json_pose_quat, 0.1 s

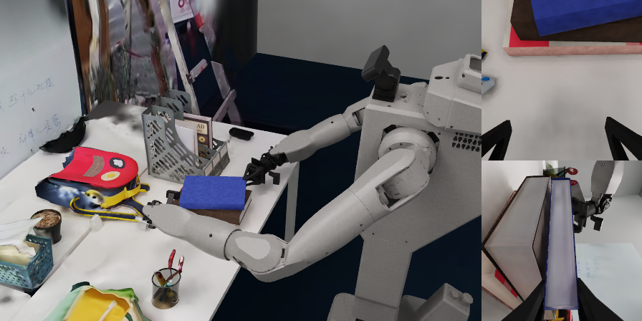R 580 -118 94, 28 96 -2, 2 2 100, 28. L 720 213 95, 6 -64 -77, -100 -10 0, 89. Base. Camera -37 1471 1360, 31 -77 -56, -93 -37 0
{"right": {"position": [0.580, -0.118, 0.094], "rotation": [0.094, 0.103, 0.708, 0.692], "gripper": 0.028}, "left": {"position": [0.720, 0.213, 0.095], "rotation": [0.231, 0.697, -0.630, 0.253], "gripper": 0.089}, "base": [0.000, 0.000, 0.000]}

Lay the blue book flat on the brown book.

{"right": {"position": [0.580, -0.117, 0.094], "rotation": [0.095, 0.104, 0.708, 0.692], "gripper": 0.067}, "left": {"rotation": [0.231, 0.696, -0.630, 0.254], "gripper": 0.090}}
